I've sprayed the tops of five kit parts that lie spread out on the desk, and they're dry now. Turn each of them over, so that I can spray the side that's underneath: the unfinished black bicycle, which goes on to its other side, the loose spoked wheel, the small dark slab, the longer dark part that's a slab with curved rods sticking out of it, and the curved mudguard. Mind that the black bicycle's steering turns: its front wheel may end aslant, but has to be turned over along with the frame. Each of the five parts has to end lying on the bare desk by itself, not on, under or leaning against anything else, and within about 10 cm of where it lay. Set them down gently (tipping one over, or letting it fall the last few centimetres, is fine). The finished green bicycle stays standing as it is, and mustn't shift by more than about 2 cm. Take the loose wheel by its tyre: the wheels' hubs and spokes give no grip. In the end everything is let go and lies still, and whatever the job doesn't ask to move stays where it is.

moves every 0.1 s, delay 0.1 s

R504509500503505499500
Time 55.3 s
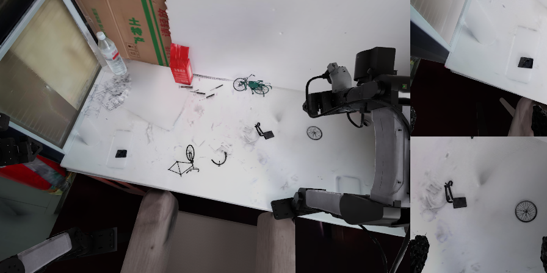C568 R587641337492590542599501516094 L369639302495589545599499514094

R507519501507510497500
R512527501511515496500
R515524504518520494500
R518520509522522493500
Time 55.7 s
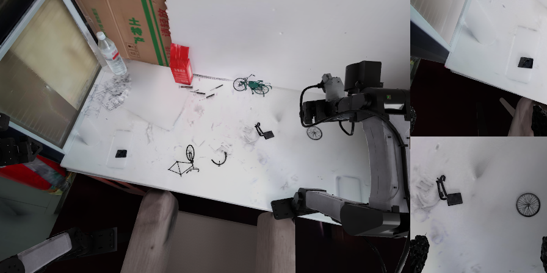C568 R589653335499590543600498507094 L369639302495589545599499514094

R519520513523524493500
R522518516524525493500
R522518517524526493500
R523517516525526493500
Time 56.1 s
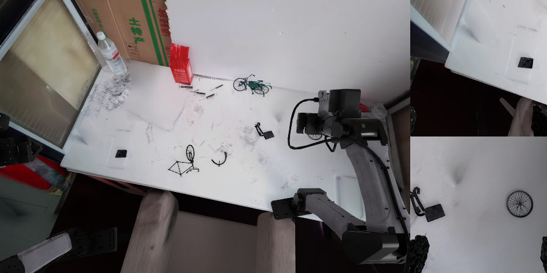C568 R593667334515583554599491487094 L369639302495589545599499514094

R523515515526526493500
R524514514526527493500
R524513514527527492500
R524512514527527493500
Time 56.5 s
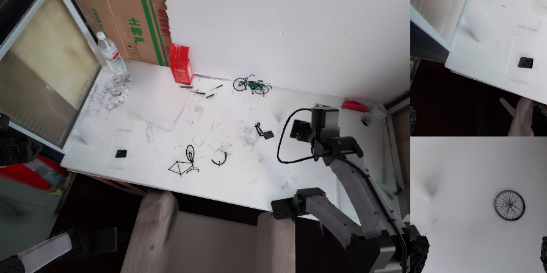C568 R598680335533573560593486466094 L369639302495589545599499514094

R524512513528527493500
R524510513528527493500
R522510512526526493500
R518502511523521495500
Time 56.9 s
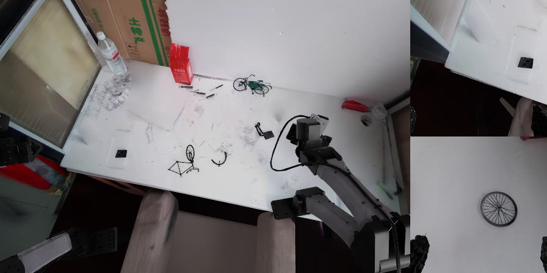C568 R603691335551561561583485446094 L369639302495589545599499514094

R516497510523519496500
R514494509521517497500
R512498506518515497500
R510498504516513497500
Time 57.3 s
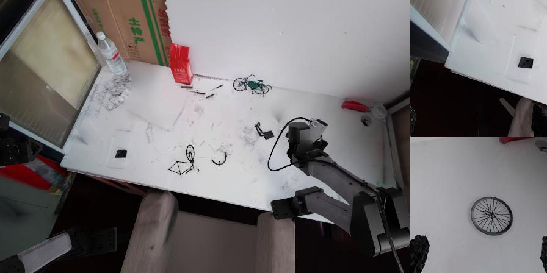C568 R606695337562551560574490433094 L369639302495589545599499514094

R508495503513510497500
R507494503512509498500
R507495502511508498500
R507499500509508498500
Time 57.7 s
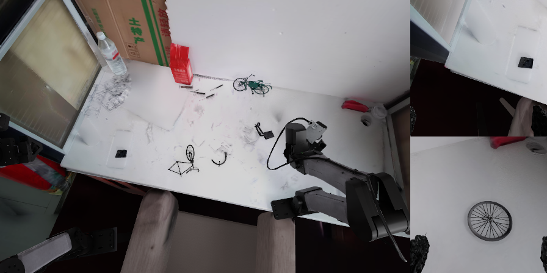C568 R608696338566545560569494428094 L369639302495589545599499514094

R507501499508508497500
R507501500509508497500
R505498500508507498500
R505495499507506498500
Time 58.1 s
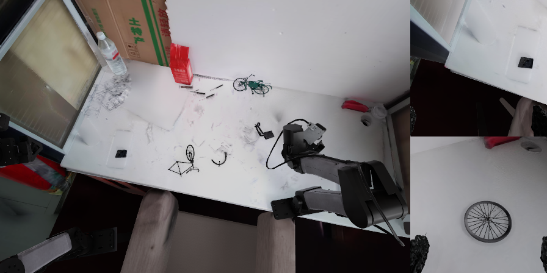C568 R609700338569543558566495425094 L369639302495589545599499514094

R503491500507505499500
R503493499505504498500
R503494499504503498500
R503495499503503498500
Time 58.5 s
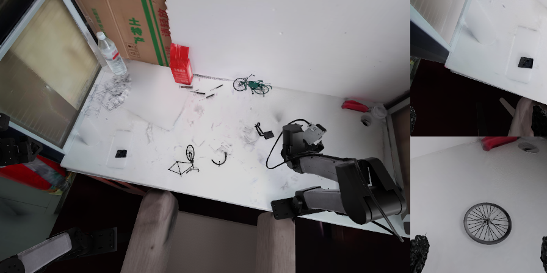C568 R609698338570540558565498424094 L369639302495589545599499514094

R503496498502503499500
R502498498
hold
hold
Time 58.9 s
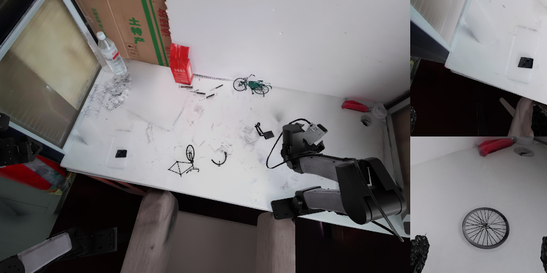C568 R610697338572538558563499422094 L369639302495589545599499514094

hold
hold
R510506505499502500500
R519510511499506500500
R528516518500508500500
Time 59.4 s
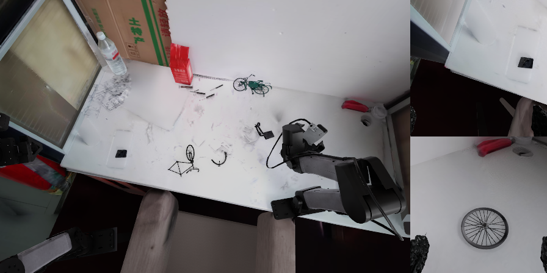C568 R612700337574539554560497420094 L369639302495589545599499514094

R529515526502509501500
R523510529506506501500
R517508529507504502500
R510507522506500502500
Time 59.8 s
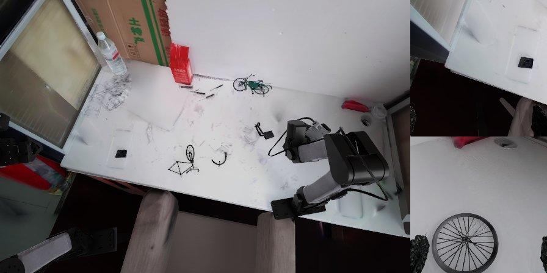C568 R621706341581539544550494413094 L369639302495589545599499514094

R505507518505498502500
R501508514505497502500
R500509513504497502500
R500508511503497502500
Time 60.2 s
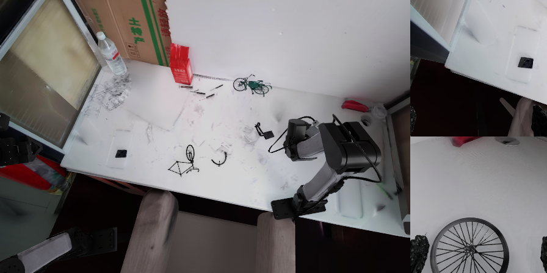C568 R622710343581539543549495413094 L369639302495589545599499514094

R500507510503497501500
R500506509502497501500
R500506508501497502500
R500505506499497502500
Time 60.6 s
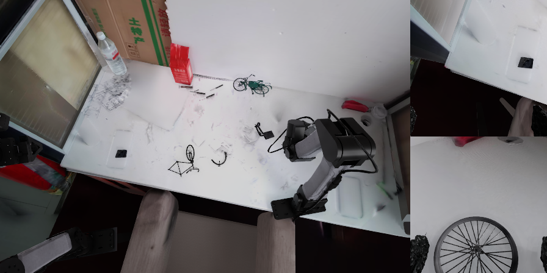C568 R622711344581537545549499413094 L369639302495589545599499514094

R500505505499497502500
R500505505499497502495
R500505505499497502495
R500505504498498501490
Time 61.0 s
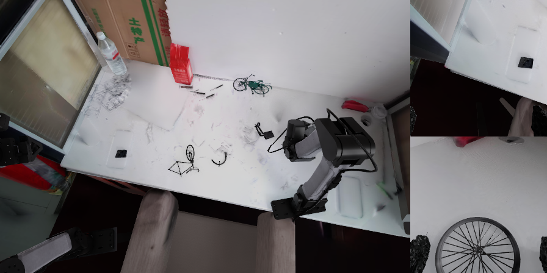C568 R622711345581537546549500413090 L369639302495589545599499514094

R500504503498498501490
R499504501497498500490
R500504499497499500490
R500504498497500500490
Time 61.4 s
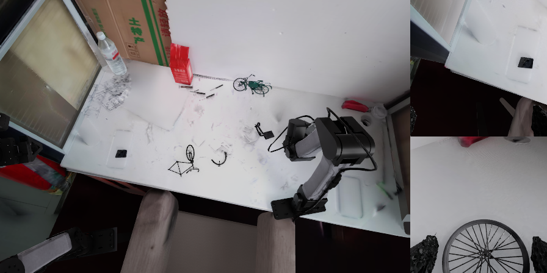C568 R622711346580537548551501414074 L369639302495589545599499514094

R500504496497500500490
R501504495497501500490
R501504495497501500490
R501503496498501500490
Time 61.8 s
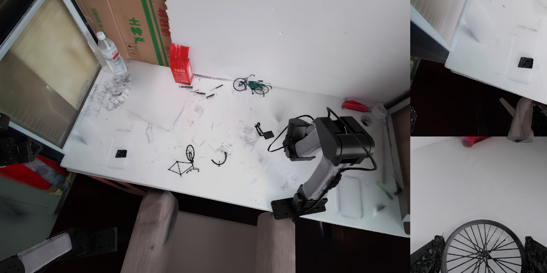C568 R622711347579537548551501414067 L369639302495589545599499514094

R501503496498501500495
R501503496498501500495
R501496496498501500495
R500489496498500500505
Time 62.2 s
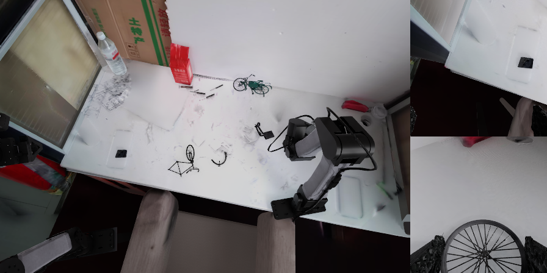C568 R622711347579537548551501414067 L369639302495589545599499514094

R501478496
R500468498
R500471501
R499477505505500500500
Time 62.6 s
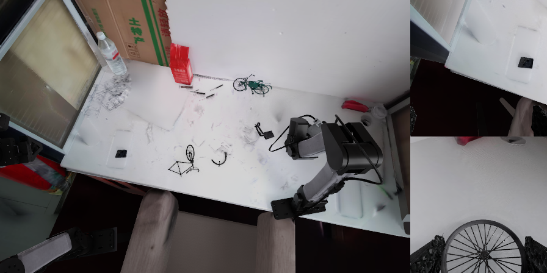C568 R623707344580541544551494414067 L369639302495589545599499514094

R499485507506500500500
R499484509508500500500
R499481512510500500500
R499480513511500500500
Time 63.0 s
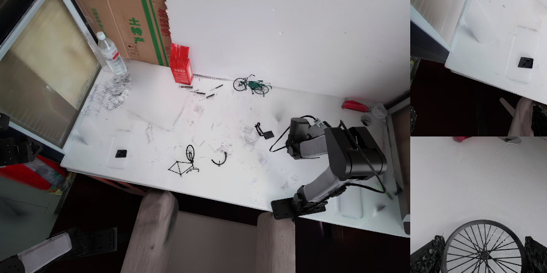C568 R623708342580543543551490414067 L369639302495589545599499514094

R499481513511500499500
R499484512510500499500
R499488510508500499500
R499491507506500499500
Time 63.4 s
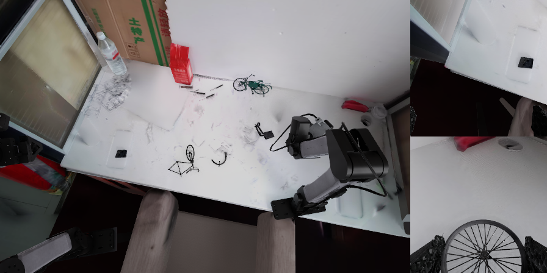C568 R623705344580540545551496414067 L369639302495589545599499514094

R499494504503500499500
R500496501
R501498500
hold
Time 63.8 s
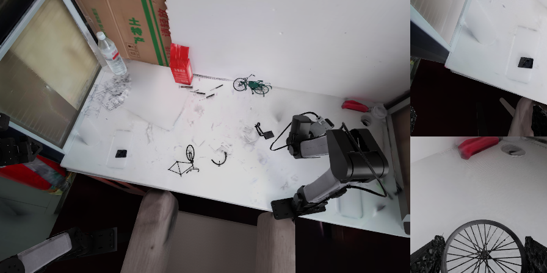C568 R622703346580539547551499414067 L369639302495589545599499514094

hold
hold
hold
R500500499499501504500
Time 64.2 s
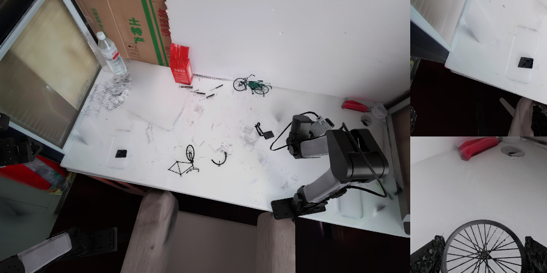C568 R623703345580538546551499414067 L369639302495589545599499514094

R499500499498502509500
R498500499497504516500
R497505496495504522500
R497513491491504527500
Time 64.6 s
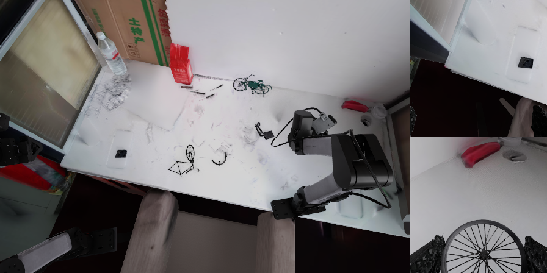C568 R623697349578542546548507413067 L369639302495589545599499514094

R495520487488504530500
R492522486487504532500
R489522485487504533500
R488521484488504534500
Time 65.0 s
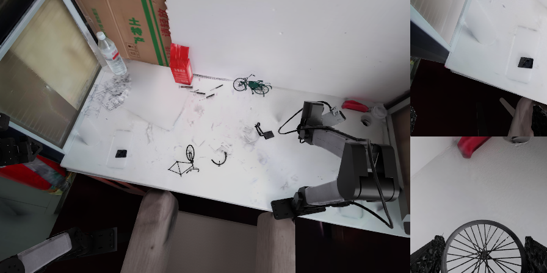C568 R624697350568562540541514410067 L369639302495589545599499514094

R486519484488504535500
R485517484489505535500
R483516485489505535500
R482517484489505536500
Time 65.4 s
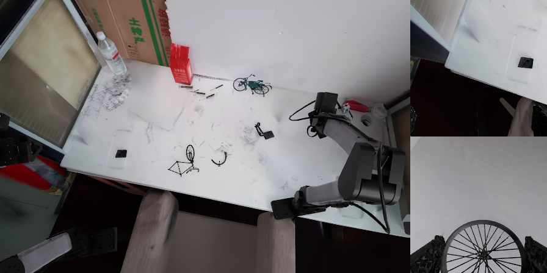C568 R624696350551579534532520407067 L369639302495589545599499514094

R481519484488504536500
R480522483487504537500
R478523483487504538500
R477521484488505538500
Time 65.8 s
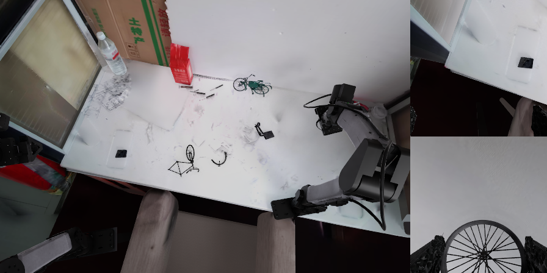C568 R624696350529591529521523405067 L369639302495589545599499514094

R476518485489505538500
R474517485489505538500
R474515486489505539500
R473514485489505539500
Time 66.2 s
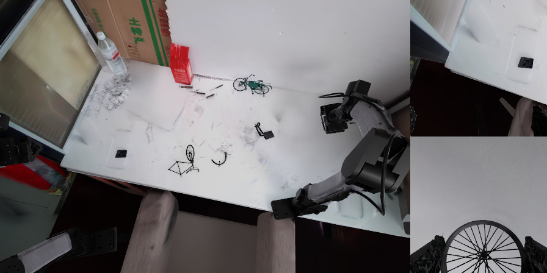C568 R624697350506597524510523403067 L369639302495589545599499514094

R473513486489506540500
R471511485489505540500
R471509486490505540500
R470508486490505541500
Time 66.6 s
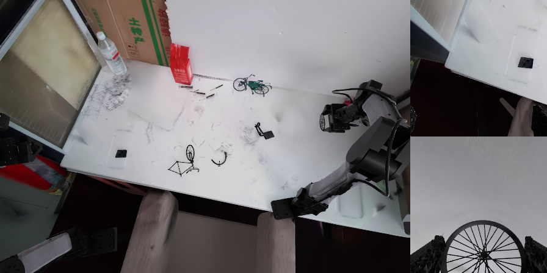C568 R624699350481596520498520402067 L369639302495589545599499514094

R470507486490505541500
R470507487490506542500
R470505487491506542500
R470504487491506540500
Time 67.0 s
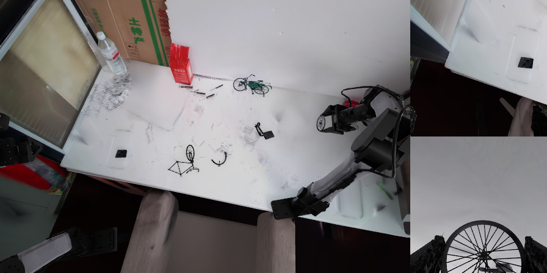C568 R623702350457589517490514402067 L369639302495589545599499514094

R471502488491506538500
R472502489492505533500
R473502489493505529500
R475502489493505526500
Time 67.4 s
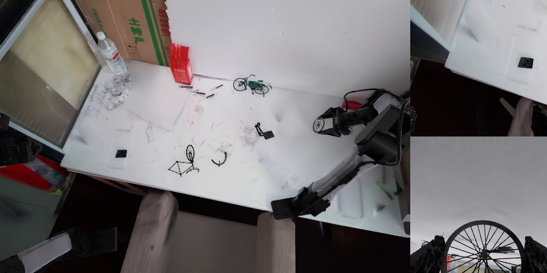C568 R621705349441580515486508401067 L369639302495589545599499514094

R477501490493505524500
R480499491493505521500
R480497492493505519500
R481495492494505517528
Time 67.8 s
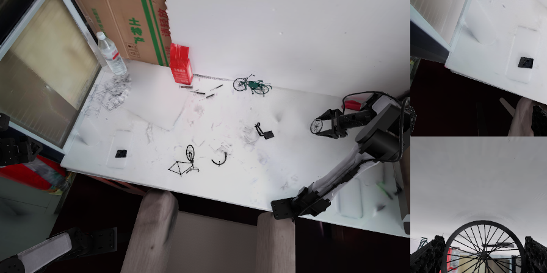C568 R620706349437576515485507401067 L369639302495589545599499514094

R481495491494505517528
R482495491493505516516
R482496491493505516500
R483496491493504515500
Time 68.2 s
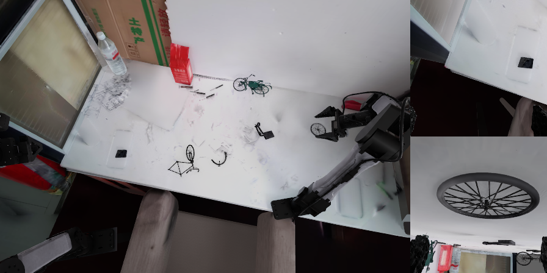C568 R619706349434573516483506402093 L369639302495589545599499514094

R485495492494503512500
R489494493496502509500
R492494495497501505500
R495496496498501503500
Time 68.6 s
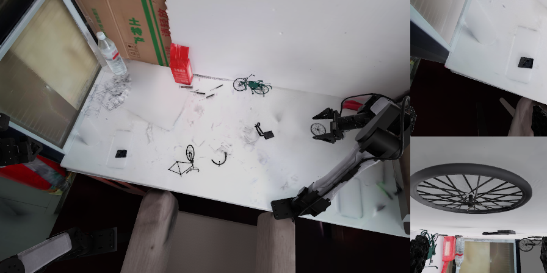C568 R616705348428567515480500402093 L369639302495589545599499514094

R498499497
R499500498
hold
hold
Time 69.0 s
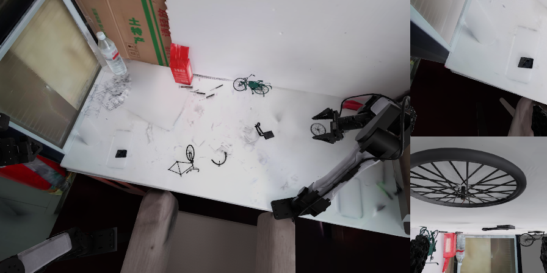C568 R615705347427566515480499402093 L369639302495589545599499514094

hold
R487494499499496496495
R474487499500492493495
R477487500500492493491
R473483504503489488490
R472485504504489485490
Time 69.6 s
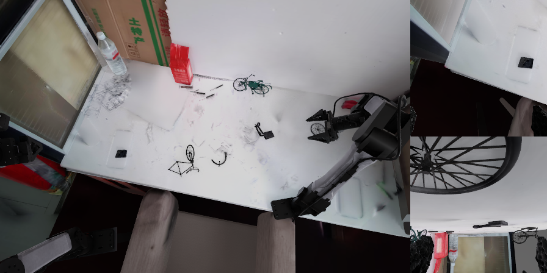C568 R606703346426567508487497401081 L369639302495589545599499514094

R472488502503489485490
R469490504504488483490
R469492507504488482490
R473495506504489483490
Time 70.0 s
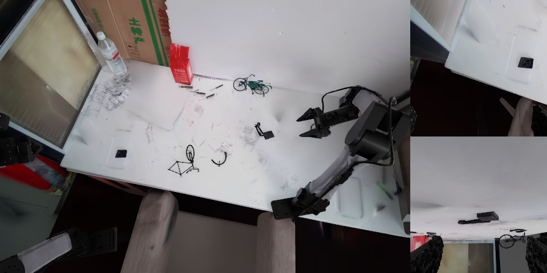C568 R594699344432573497500496400067 L369639302495589545599499514094

R475494508505490483490
R479495509506491484493
R482495508506492485500
R485495509506494487500
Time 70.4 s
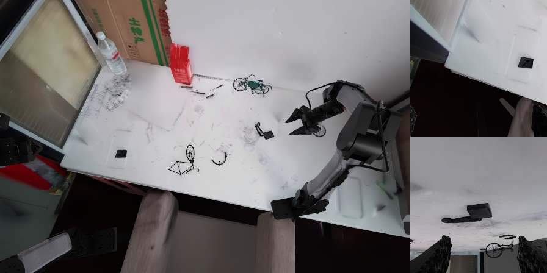C568 R583698344440579489512496401056 L369639302495589545599499514094

R490495509506495488500
R493495510506496489500
R495495510507497490500
R496494511508497490500
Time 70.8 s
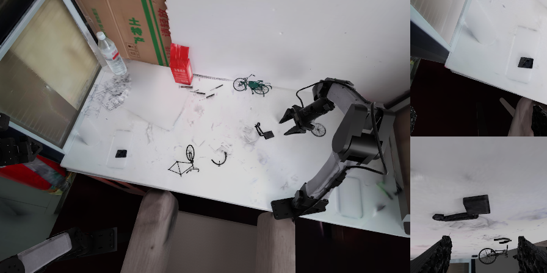C568 R578698343444582485517493402056 L369639302495589545599499514094

R497493512509497491500
R497493511508497491500
R496493511508497492500
R498493512508497492500
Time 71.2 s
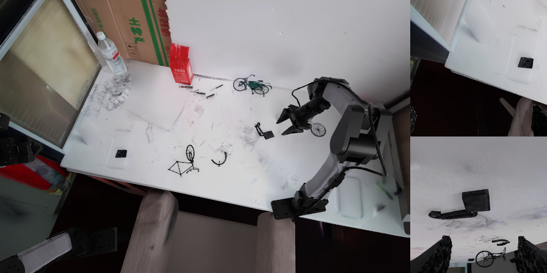C568 R576698343447583483520493402056 L369639302495589545599499514094

R501493513509498493500
R503493513509499493500
R504493514509500494500
R504493514509500494500
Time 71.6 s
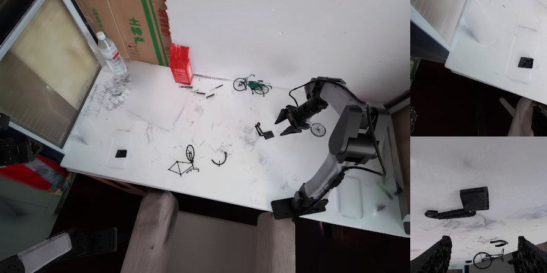C568 R575698342448584482521492402056 L369639302495589545599499514094

R504493514509499494500
R503493512508499495500
R503495510506499496500
R503498508504500498500
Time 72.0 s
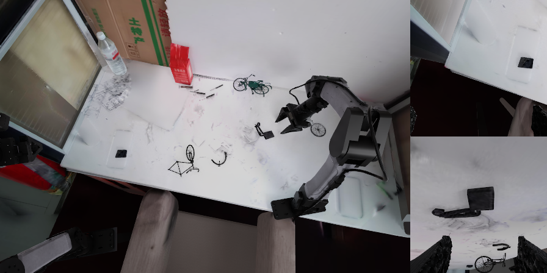C568 R575696344452587487521497402056 L369639302495589545599499514094

R502499505
R501500502
hold
hold
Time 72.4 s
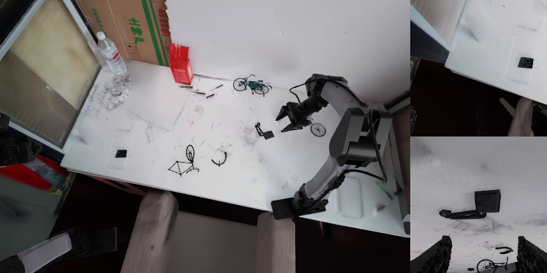C568 R576696346453588488521498402056 L369639302495589545599499514094

hold
R495505498500499500500
R490511495500497500500
R486520493500496500500
R483527488499495501500
R486530488498496501500
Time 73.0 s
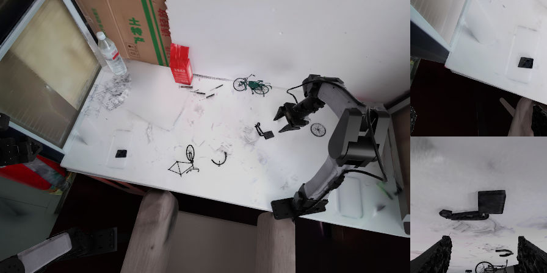C568 R573699345454588488525500403056 L369639302495589545599499514094

R488529491498497501500
R492527494
R494527494
R496528493497500501500
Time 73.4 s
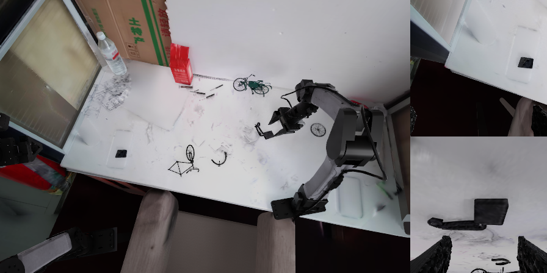C568 R570704344454588489527503404056 L369639302495589545599499514094

R497530492495500501500
R496529491494500501500
R496527491494499501500
R497523489494499501500
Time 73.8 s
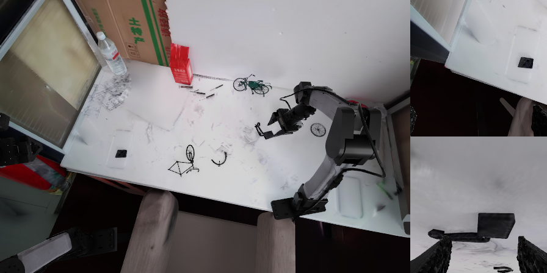C568 R570708345455589491527504404056 L369639302495589545599499514094

R497520489494500501500
R497518488493500501495
R497518487493500501495
R497517487493500501490
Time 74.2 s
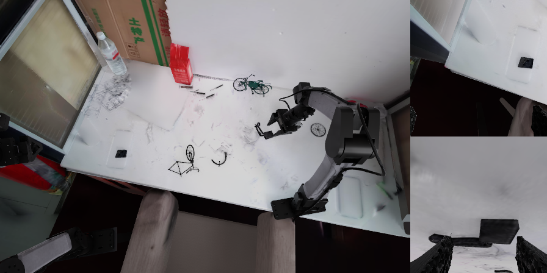C568 R570708346455589491527505404052 L369639302495589545599499514094

R497517487493500501490
R497514489494500501490
R498511492495499501490
R498511493496499501490
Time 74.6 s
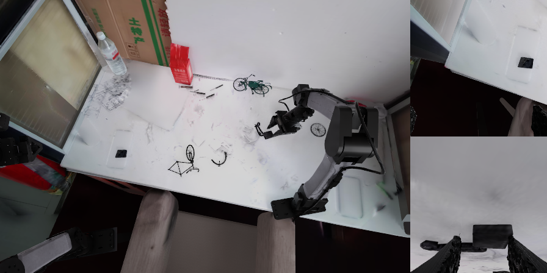C568 R570710344454588489527501404036 L369639302495589545599499514094

R499510494497499501490
R499510496498499500490
R499510497498499500490
R500510498499499500490
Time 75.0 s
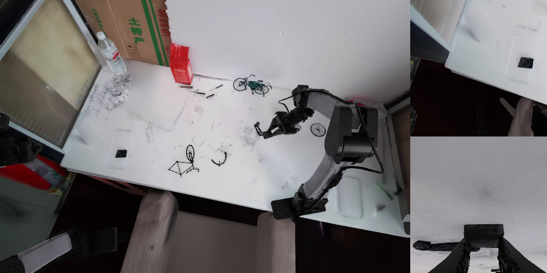C568 R569710343453587487527500404022 L369639302495589545599499514094

R500510498499499500490
R501510499499499499491
R501510499499499499493
R501510500500499499495
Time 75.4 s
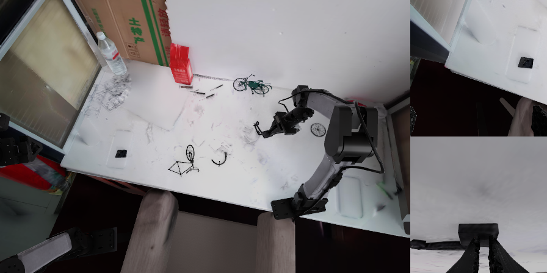C568 R569710342452587486526500404007 L369639302495589545599499514094

R502510500500499499495
R502510500
R503510500
R503510500
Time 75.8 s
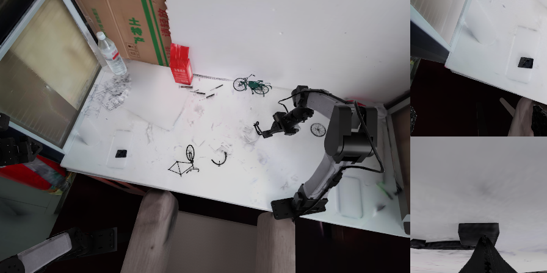C568 R569710342452586486526500404000 L369639302495589545599499514094

R503510500
R503504500
R502498500
R503487500
R503476500
R503477500
R502478499
R501481498
R501482498
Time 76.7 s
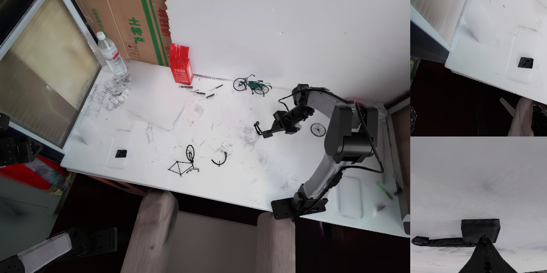C568 R569709343453587486527498404000 L369639302495589545599499514094

R500482499
R500482499
R500484500
R500487499
